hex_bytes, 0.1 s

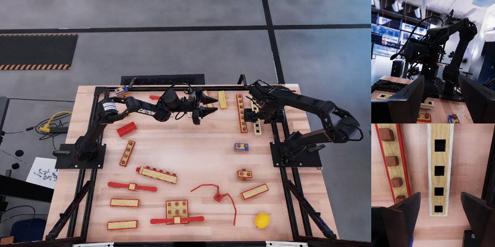R 358 966 452, 1 100 -1, 100 -1 -4, 50. L 126 812 462, 98 -19 -8, -12 -23 -97, 44. Camera 1024, 0 91 42, 100 0 0

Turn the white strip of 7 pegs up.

8067FA81D80A7FD7F060780080080080080080073D
